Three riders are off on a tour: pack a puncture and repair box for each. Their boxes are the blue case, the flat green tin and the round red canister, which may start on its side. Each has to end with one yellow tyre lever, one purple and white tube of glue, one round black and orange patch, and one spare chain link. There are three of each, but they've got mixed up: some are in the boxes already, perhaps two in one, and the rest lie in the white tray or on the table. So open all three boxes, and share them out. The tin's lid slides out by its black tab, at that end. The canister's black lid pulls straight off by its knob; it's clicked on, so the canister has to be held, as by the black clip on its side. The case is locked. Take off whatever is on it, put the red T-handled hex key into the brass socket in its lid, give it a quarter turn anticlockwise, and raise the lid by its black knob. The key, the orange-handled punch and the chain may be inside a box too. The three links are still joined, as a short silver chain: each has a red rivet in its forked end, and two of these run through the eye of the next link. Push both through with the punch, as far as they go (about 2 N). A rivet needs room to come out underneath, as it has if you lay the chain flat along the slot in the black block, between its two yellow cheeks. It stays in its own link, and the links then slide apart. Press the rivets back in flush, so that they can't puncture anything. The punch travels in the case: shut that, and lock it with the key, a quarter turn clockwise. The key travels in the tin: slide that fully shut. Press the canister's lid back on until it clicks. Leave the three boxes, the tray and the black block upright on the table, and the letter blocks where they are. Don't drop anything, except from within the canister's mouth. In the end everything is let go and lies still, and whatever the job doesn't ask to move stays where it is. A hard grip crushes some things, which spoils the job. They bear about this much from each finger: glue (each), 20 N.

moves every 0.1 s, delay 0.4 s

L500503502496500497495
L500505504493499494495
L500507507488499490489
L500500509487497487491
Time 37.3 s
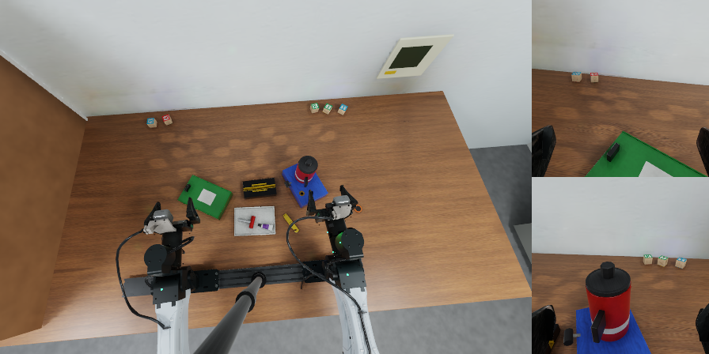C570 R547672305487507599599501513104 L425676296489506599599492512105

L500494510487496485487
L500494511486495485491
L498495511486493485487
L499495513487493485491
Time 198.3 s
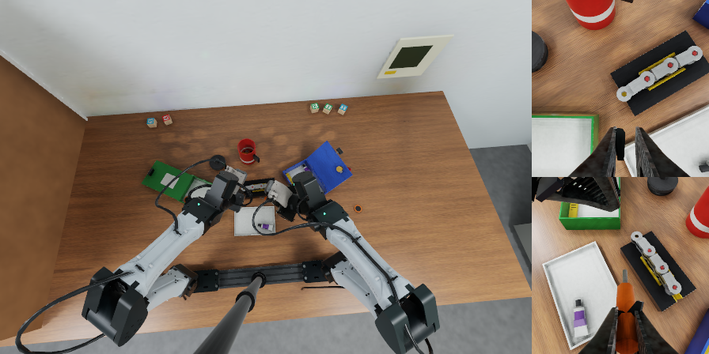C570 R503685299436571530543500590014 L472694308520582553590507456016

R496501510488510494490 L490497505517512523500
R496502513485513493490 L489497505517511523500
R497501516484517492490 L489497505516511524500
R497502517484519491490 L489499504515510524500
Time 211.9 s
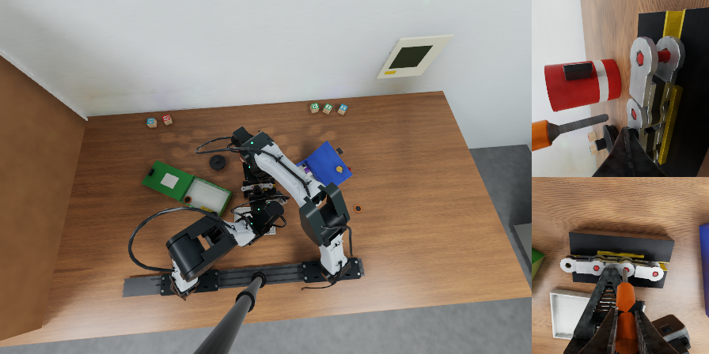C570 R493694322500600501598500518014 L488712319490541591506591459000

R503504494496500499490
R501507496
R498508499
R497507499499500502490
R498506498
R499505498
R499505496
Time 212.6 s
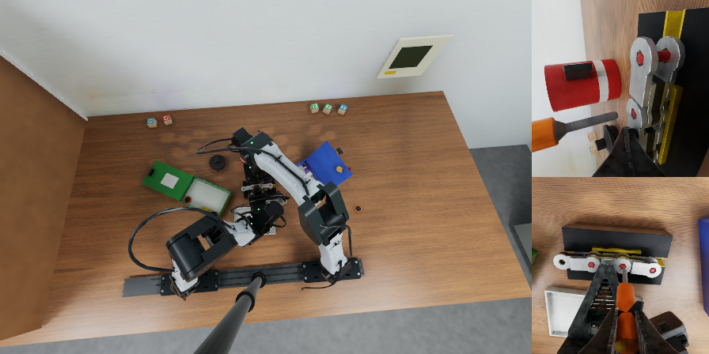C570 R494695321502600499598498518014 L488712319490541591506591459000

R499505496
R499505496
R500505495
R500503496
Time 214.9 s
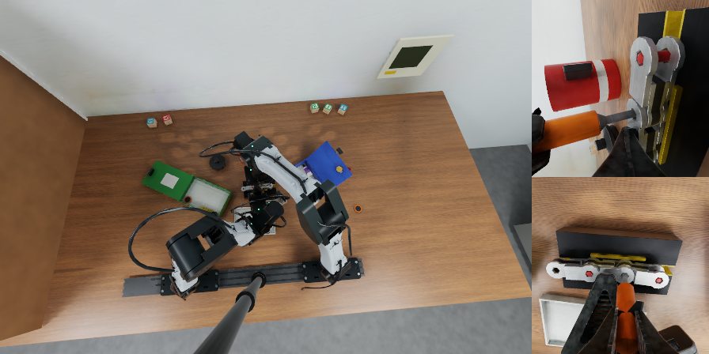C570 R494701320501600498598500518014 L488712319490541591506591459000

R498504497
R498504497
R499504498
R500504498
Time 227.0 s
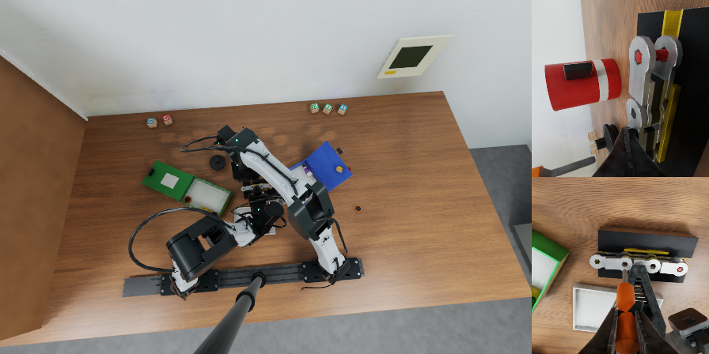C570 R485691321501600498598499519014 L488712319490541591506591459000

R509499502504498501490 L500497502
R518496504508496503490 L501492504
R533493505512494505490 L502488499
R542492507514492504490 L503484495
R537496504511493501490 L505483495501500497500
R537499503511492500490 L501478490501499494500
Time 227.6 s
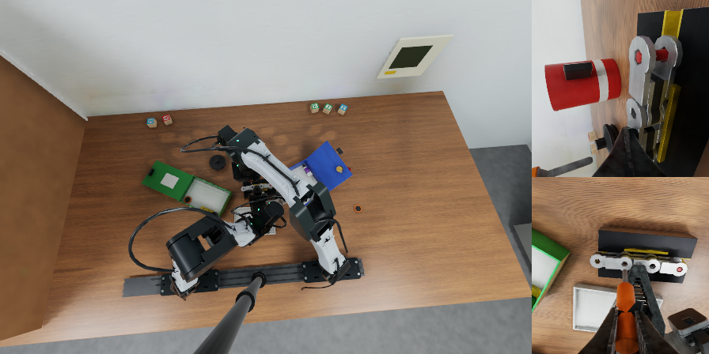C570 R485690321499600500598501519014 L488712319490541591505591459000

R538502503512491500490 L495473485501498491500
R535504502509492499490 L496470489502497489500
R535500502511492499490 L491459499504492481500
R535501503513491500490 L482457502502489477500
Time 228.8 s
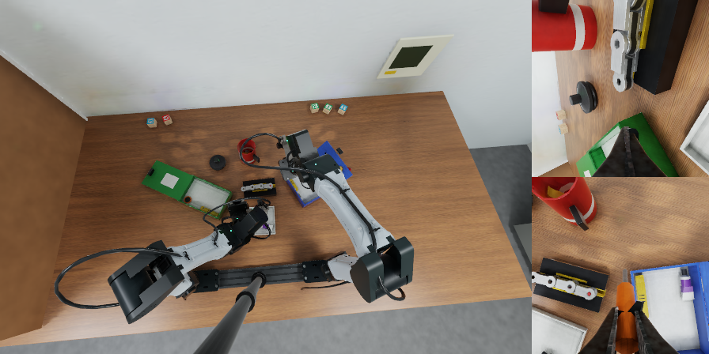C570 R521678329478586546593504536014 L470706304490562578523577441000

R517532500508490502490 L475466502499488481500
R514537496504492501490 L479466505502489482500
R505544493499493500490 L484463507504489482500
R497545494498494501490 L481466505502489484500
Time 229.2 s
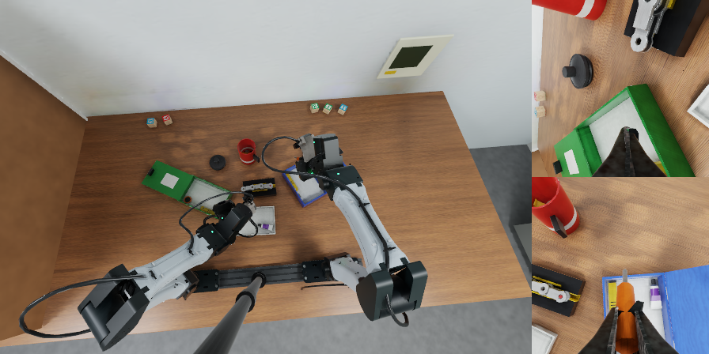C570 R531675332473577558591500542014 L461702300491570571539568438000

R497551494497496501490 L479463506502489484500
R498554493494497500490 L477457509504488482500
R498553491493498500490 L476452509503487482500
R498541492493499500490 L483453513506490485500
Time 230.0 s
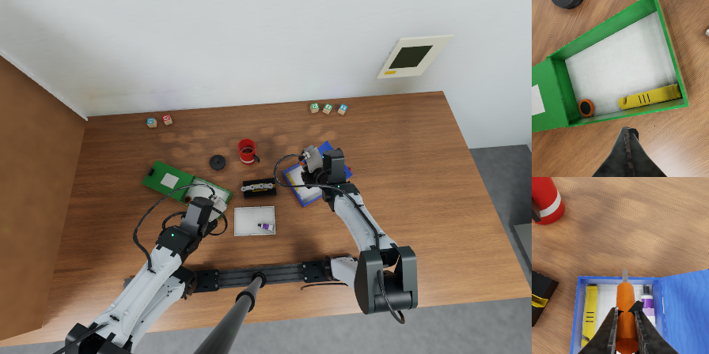C570 R535695333469572562588497547014 L440697290492586551570541441000

R499519493495499500490 L472455510505491491500
R499519493495499500490 L474457512507493494500
R499515494496499501490 L472458512506493495500
R499508497 L467459508504492496500
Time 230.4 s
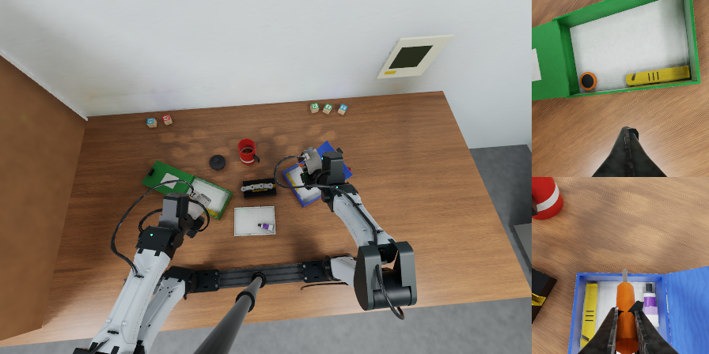C570 R535696333469572562588497548014 L433693287497591542582526450000

R499503499 L469461511506493498500
L467461511506493499500
L463461507503492499500
L465463509504493501500
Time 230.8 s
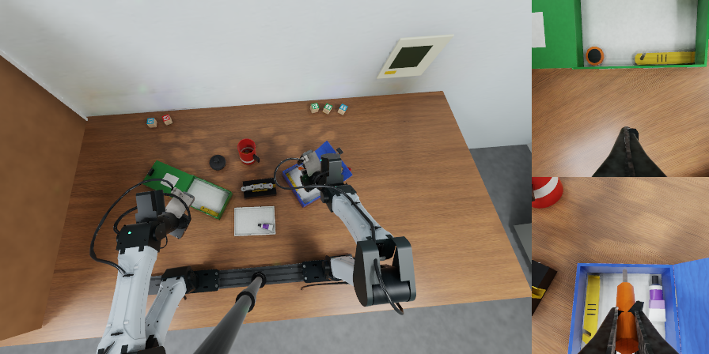C570 R535700331468574559588499548014 L425689284501594534591514460000

L466465510505495503500
L468467508505495504500
L467469508505495505500
L469471508505496506500
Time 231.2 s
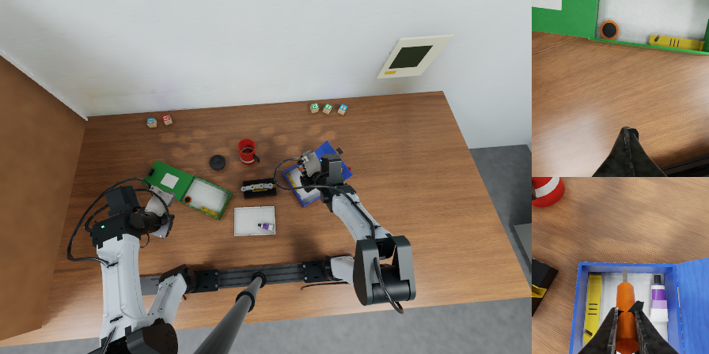C570 R534700331468574559587500549014 L415683281506597525597500474000

L473473508505497507500
L476474508506498508500
L477475508506498508500
L477475508506498509500
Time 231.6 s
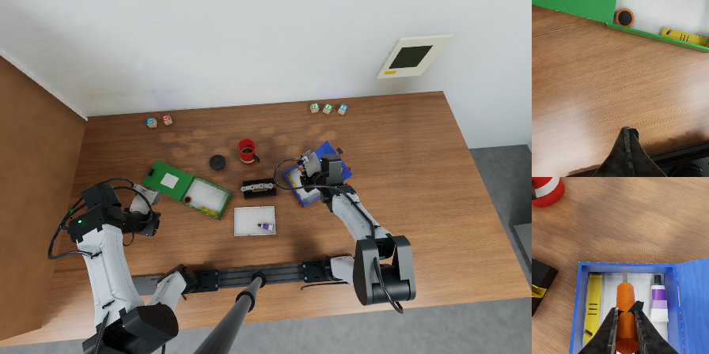C570 R534700331468574559587500549014 L409680279510597520598494482000

L477476508506499509500
L477476507505499509500
L476477506505498509500
L479478507506499510500
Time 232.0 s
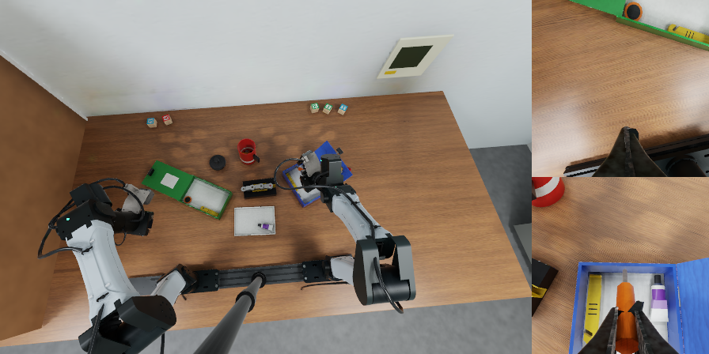C570 R534700331468574559587500549014 L406679278511598518599492486000

L481479507507500510500
L483479507507501510500
L483479508507501510500
L484479508507501510500
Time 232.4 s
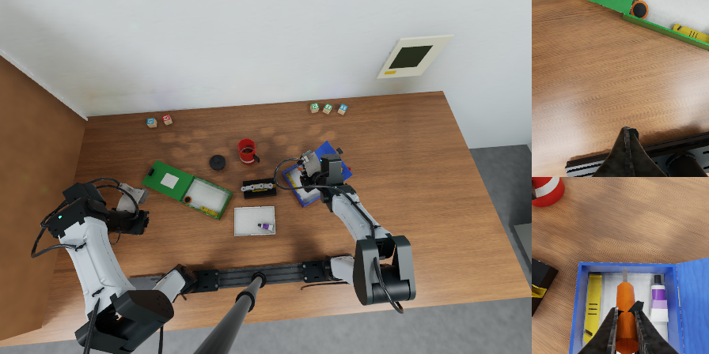C570 R534700331468574559587500549014 L404678278511598517599491489000

L484480508507501510500
L487484505505501509500
L490489503503501507500
L493492502502500505500
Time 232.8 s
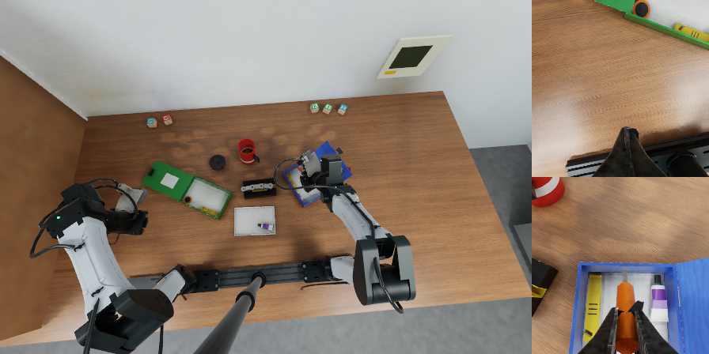C570 R534700331468574559587500549014 L403677278510598518599492489000

L496495501502500503500
L498498500
hold
hold
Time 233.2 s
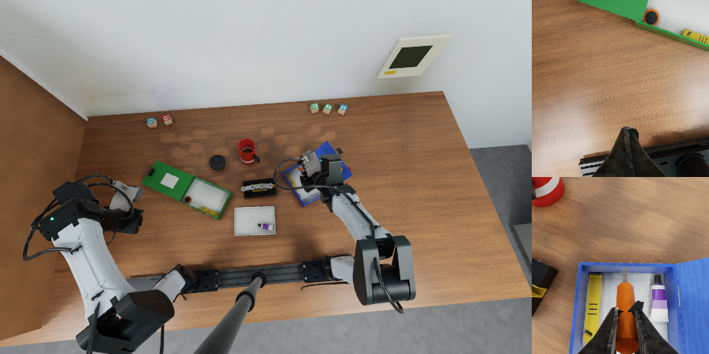C570 R534700331468574559587500549014 L401674279505598521599497487000

hold
hold
R499507497500500499509
R499515494
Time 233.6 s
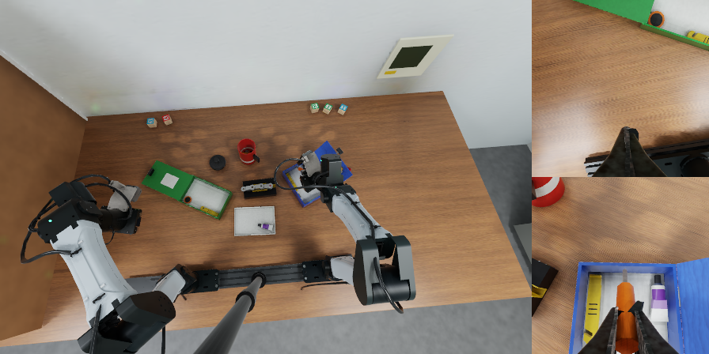C570 R534700331468574559587500549014 L400673280503598522599500487000

R500521494
R500522496
R500519500
R500517502
R501516499
R503516496
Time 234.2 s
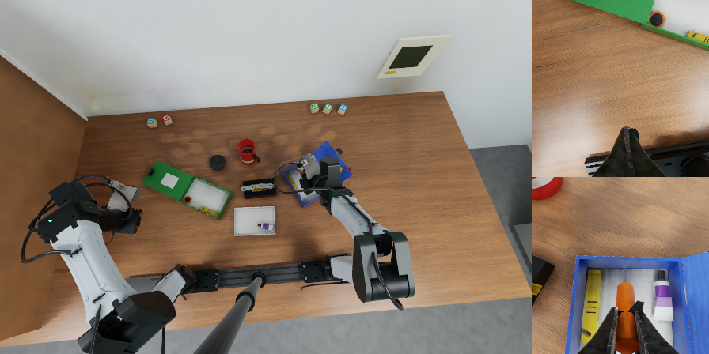C570 R534705330468574559587499549014 L400673280503598522599500487000

R504515492
R506515490
R505513490
R505517488496501499500
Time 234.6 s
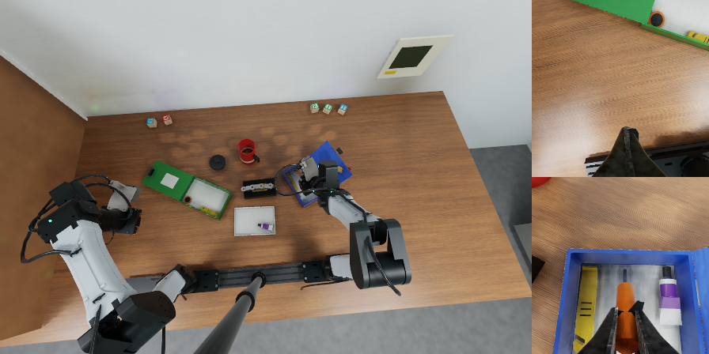C570 R535711330468574559587499549014 L400673280503598522599500487000

R506520487495501499500
R506522486495501498500
R505521486494501498500
R504520488494501498500
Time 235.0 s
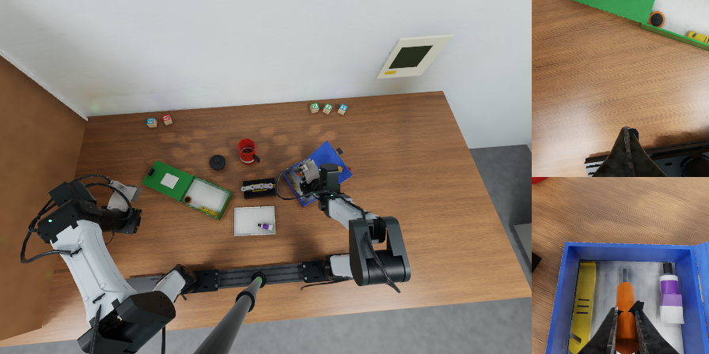C570 R535712330466571562587498549014 L400673280503598522599500487000

R504516491496501498500
R504518490496501498500
R505519489496501498500
R504516490496501498500
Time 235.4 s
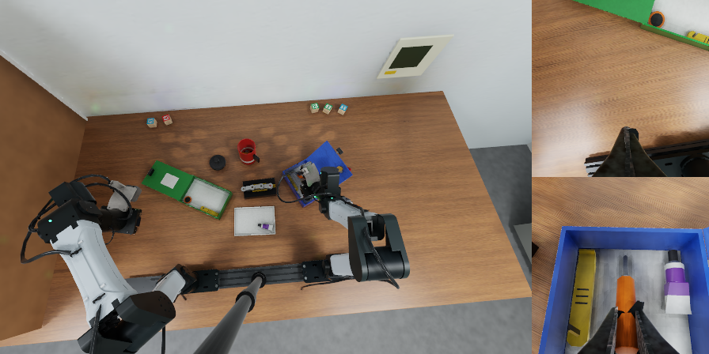C570 R536715328466572561587500549014 L400673280503598522599500487000

R504512492496501498500
R504510493496501498500
R503509493496501498514
R503509493496501498509
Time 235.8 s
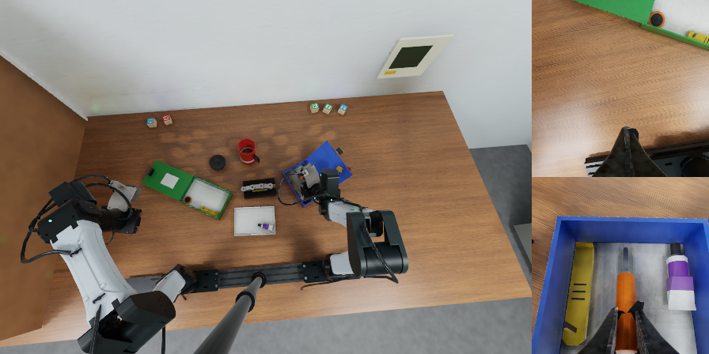C570 R536718327466572561587499549014 L400673280503598522599500487000

R503507495497501498500
R503503499
R502501500
hold
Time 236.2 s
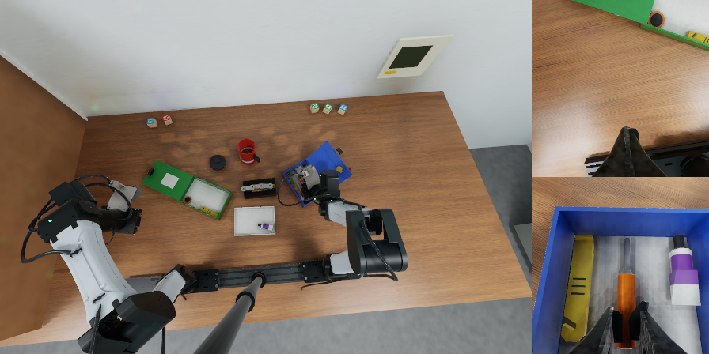C570 R537719325466573559587501549025 L400673280503597522599500487000

hold
hold
hold
hold
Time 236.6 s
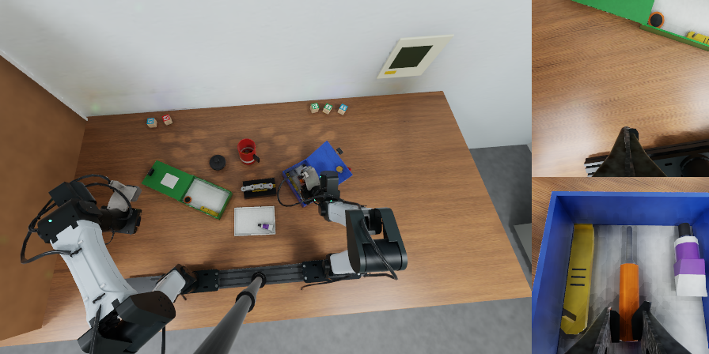C570 R537720325467574558587500548023 L400673280503597522599500487000

hold
hold
hold
R500499501
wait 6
R499496505
R497493508
R496480512
R495467515
R492455515504497497500
R489448515505495494500
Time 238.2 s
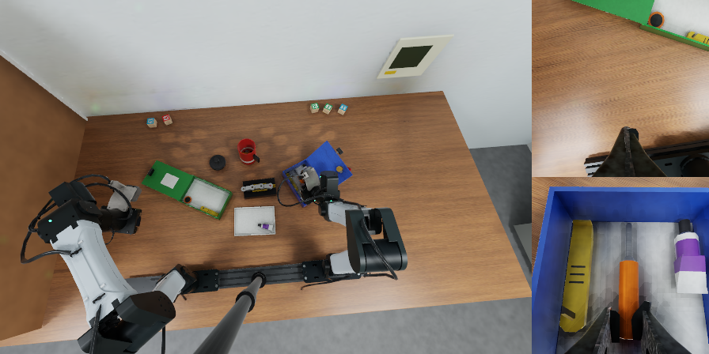C570 R537721324468576557588501548023 L400673280503597522599500487000

R482459511504491489500
R478471509504488484500
R477481506502486482500
R479483505501486481500
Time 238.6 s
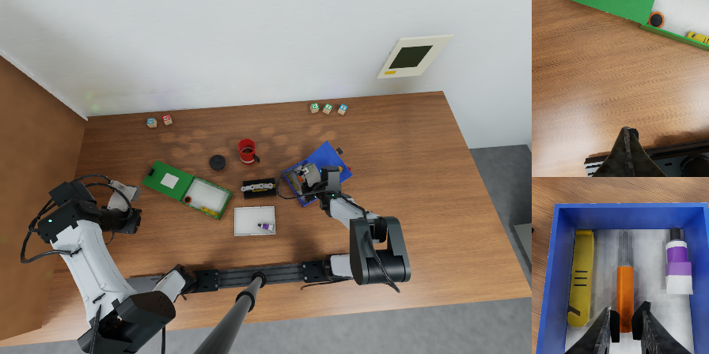C570 R537713325470579553587501549023 L400673280503597522599500487000

R480483506500485481505
R479486506499485480505
R479489505498484481500
R479490504497484481500
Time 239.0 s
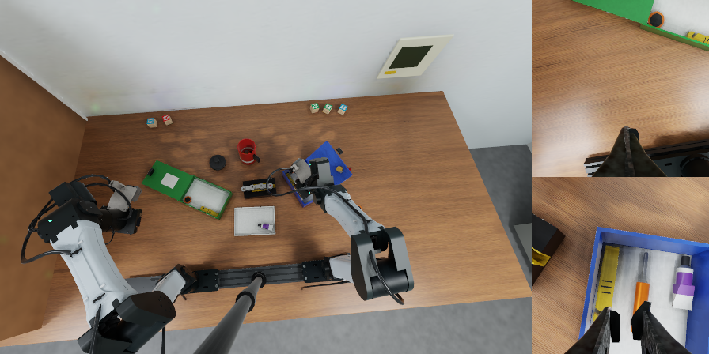C570 R530707325476585547578489561023 L400673280503597522599500487000

R479489504497484482500
R477489505497483483500
R477489504496483484505
R477490504496482484505
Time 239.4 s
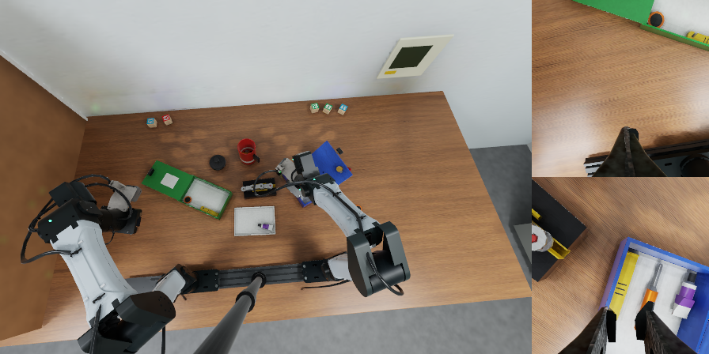C570 R524704324486592537563479574028 L400673280503597522599500487000

R476490504495482485500
R476490503495482485500
R476490502494481486500
R476491501493481487500
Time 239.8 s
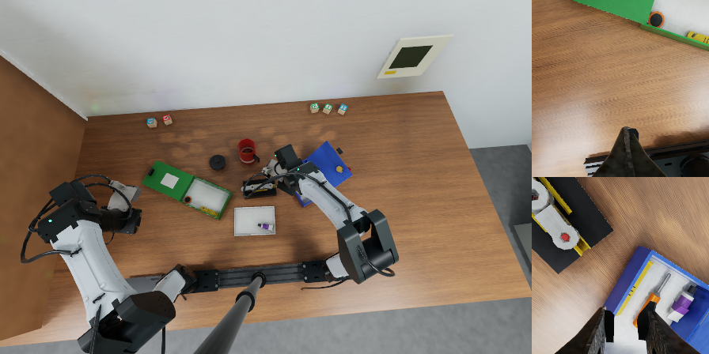C570 R517702322497596528545477586032 L400673280503597522599500487000

R475491501492481488505
R475492501491481488505
R474493501491481489500
R473493501491480490500
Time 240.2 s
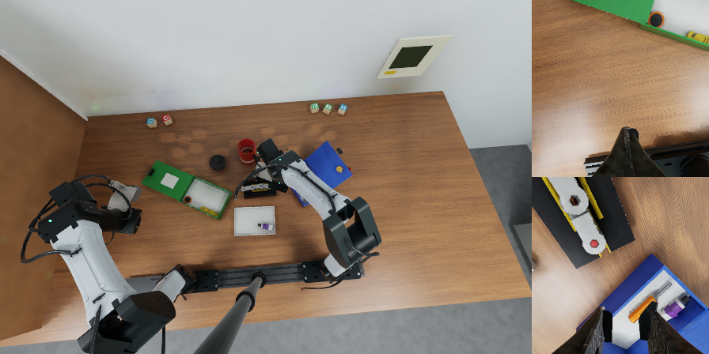C570 R511700322508598518524481595032 L400673280503597522599500487000

R475501500491481491500
R477508500492483493500
R482511500494487494500
R488511500497491497500
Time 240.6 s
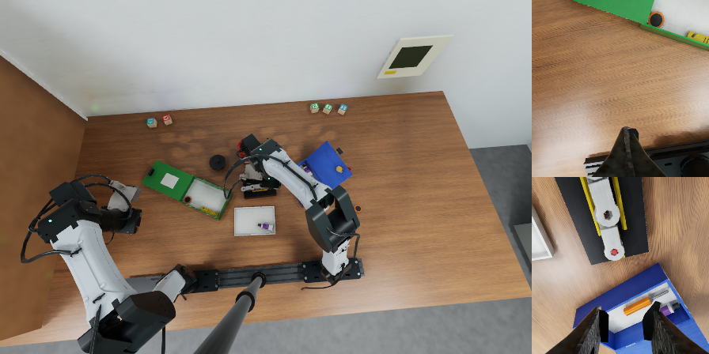C570 R505697320519598507505492600037 L400673280503597522599500487000

R491510500499494499500
R493509500500496499500
R494512498500497499500
R495514498
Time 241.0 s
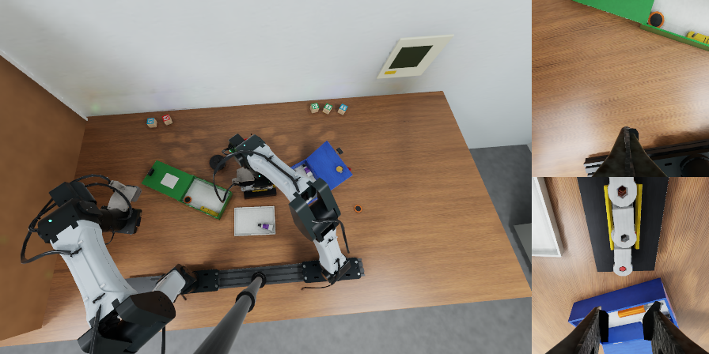C570 R500700320525597502492501600037 L400673280503597522599500487000

R497515496499498498500
R498515494498498498500
R498514494498498497500
R498511494498498498500
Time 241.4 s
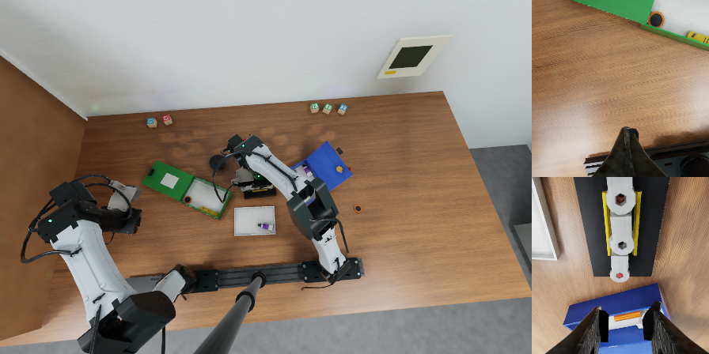C570 R500701321524597503490499600037 L400673280503597522599500487000

R497509494499498498500
R497508494499498498500
R497507495499498498500
R497507495499498498500
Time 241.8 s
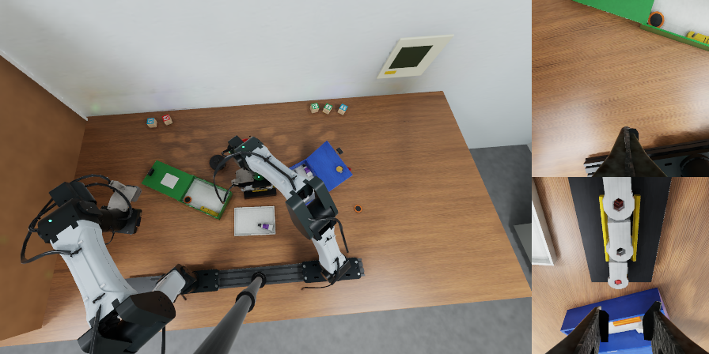C570 R500703321524597503490500600037 L400673280503597522599500487000

R498506495
R499505497
R500502499
hold
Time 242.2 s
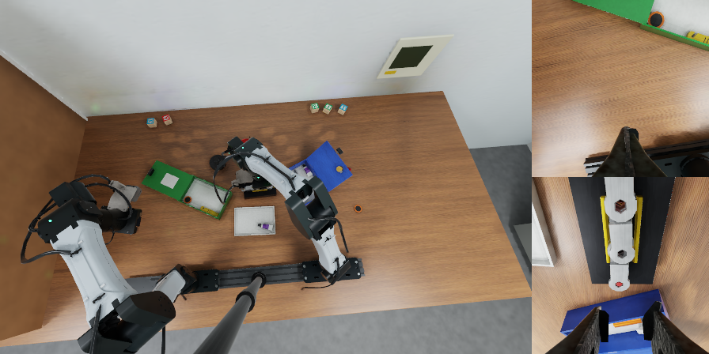C570 R499704320525597503489500599037 L400673280503597522599500487000

hold
hold
R500508498
R501514496
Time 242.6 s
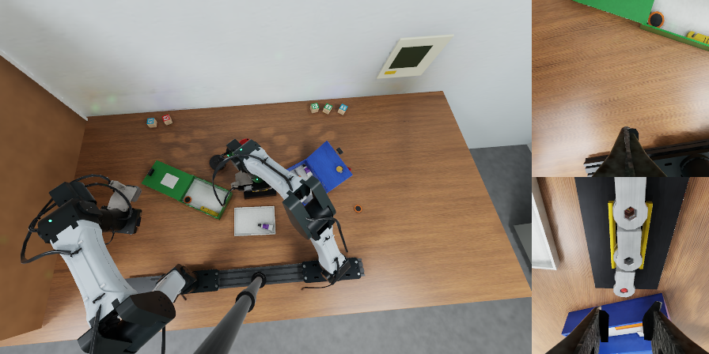C570 R499705320526597502488501599037 L400673280503597522599500487000

R502512495
R502510496
R500509499
R500510499
R500509499
R501508499
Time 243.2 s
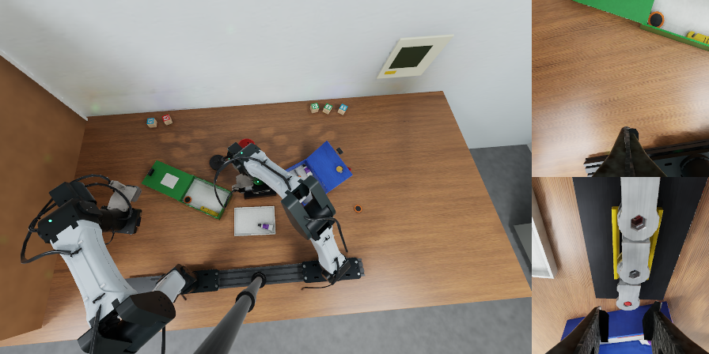C570 R499710319526597503488501599037 L400673280503597522599500487000

R500507500
R499507501
R499507501
R499505501
